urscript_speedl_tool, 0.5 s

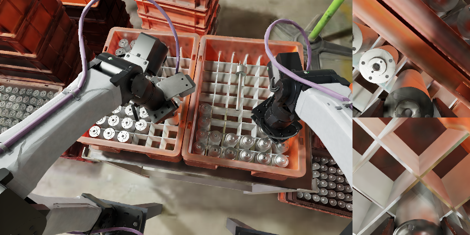R 192 581 177, 1 100 1, 56 0 -83, 34. L -69 534 228, 30 95 10, 50 -6 -86, 33. Camera 666, -9 93 35, 100 10 0

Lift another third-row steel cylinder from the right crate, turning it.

speedl(in_tool([0.002, -0.001, -0.008, 0.02, 0.01, 0.00]), a=5) # right
rq_move(203) # right
speedl(in_tool([-0.030, 0.001, 0.064, 0.10, 0.13, 0.04]), a=5) # left
rq_move(204) # left
